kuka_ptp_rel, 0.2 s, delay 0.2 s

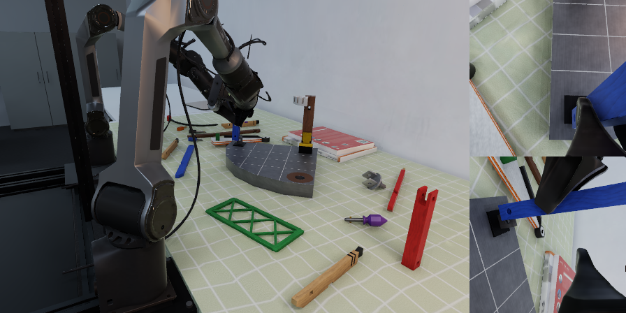R joints 37 104 -65 -54 -27 -34, 373 81 177, 49 80 -34, 40 15 91, 30. L joints -7 92 -55 -50 31 72, 380 167 120, 50 -45 -74, -67 -74 0, 20. Camera -46 -676 337, 42 84 -34, 89 -45 0

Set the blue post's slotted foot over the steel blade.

R: GRIP(29.7)
L: PTP_REL {A1 -0.25, A2 -0.03, A3 0.03, A4 -0.15, A5 -0.16, A6 -0.04}
L: GRIP(0.0)
